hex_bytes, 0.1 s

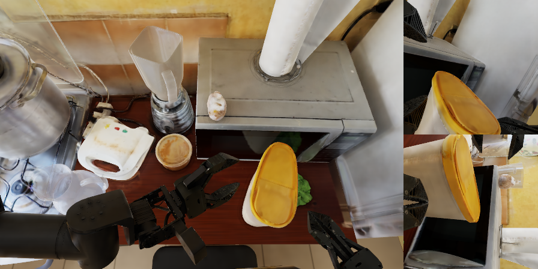R 290 632 68, -50 21 84, 86 -1 51, 0. L 95 537 164, 86 16 48, 10 88 -47, 79. Camera 816, 0 90 44, 100 0 0

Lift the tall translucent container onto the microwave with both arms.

79B80B8677C985A80FFFF7AF94D877816818870271
